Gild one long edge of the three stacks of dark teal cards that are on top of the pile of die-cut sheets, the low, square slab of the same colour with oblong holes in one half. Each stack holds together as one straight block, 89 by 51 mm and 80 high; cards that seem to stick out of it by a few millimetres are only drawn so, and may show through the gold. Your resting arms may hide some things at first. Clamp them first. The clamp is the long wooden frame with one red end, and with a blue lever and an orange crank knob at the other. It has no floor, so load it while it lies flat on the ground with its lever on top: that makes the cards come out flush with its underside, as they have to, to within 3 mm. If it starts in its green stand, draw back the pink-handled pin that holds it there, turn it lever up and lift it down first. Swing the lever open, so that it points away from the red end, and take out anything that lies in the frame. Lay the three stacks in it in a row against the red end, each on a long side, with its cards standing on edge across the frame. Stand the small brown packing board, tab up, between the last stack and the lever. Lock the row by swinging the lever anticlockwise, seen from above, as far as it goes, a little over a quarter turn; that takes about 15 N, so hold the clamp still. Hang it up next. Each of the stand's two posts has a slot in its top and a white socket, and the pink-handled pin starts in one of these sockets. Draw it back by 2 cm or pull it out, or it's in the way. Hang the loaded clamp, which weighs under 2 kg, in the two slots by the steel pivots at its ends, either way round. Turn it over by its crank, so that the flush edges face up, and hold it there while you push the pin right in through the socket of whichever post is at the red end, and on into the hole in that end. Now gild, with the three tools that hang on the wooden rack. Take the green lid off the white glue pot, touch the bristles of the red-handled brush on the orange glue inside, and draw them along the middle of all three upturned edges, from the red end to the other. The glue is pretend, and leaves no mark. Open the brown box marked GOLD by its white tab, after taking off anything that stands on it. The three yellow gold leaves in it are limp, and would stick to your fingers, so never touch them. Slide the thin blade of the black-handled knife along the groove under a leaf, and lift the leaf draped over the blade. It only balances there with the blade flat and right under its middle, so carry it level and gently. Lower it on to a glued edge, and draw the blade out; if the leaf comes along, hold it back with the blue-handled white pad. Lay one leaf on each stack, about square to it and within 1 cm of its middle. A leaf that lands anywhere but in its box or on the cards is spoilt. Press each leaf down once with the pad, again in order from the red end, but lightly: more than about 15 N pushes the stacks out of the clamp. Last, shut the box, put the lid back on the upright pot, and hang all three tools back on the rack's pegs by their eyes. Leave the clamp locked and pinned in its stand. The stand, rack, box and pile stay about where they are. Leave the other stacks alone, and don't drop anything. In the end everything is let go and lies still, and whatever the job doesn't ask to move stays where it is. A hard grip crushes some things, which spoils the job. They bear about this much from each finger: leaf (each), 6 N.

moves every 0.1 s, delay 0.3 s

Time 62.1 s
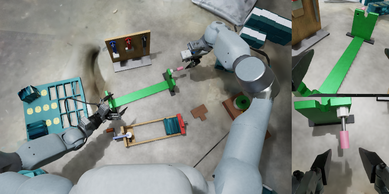C576 R552791365473596491468500595047e588663302 L470782317564534569575491434100e371690233

R509506477500511503500 L463502503499490500500
R508507477500510503500 L465500503500490499500
R507507476500510503500 L463500504500489499500e498497486
R508507476500510503500 L465502502500490500500e498498484
R508507476500510503500 L463501503500490500500
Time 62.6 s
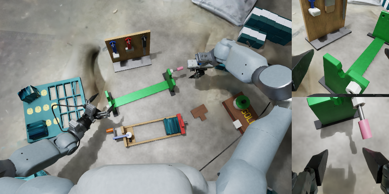C576 R558794355467594499487497599054e603659294 L452782320551533580586489450100e369687227

R509508476500511504500 L462501503499489500500
R508509475500511504500 L464501504499490500500
R509509475500511503500 L466500503500490500500e500499487
R507508475500511503500 L463500503500489501500e500500485
R508508476500510503500 L464501502499490500500
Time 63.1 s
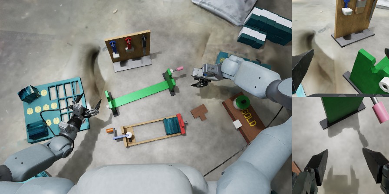C576 R563797346462592508508494600054e614658285 L434783323535533588594488467100e368685222

R508508475500510503500 L466501503499490500500
R509508475500511504500 L463500504500489501500
R508508475499511504500 L466500503500490501500e501501488
R508508476500511503500 L465501502499490501500e502502486
R508508477501511503500 L463502501499489501500
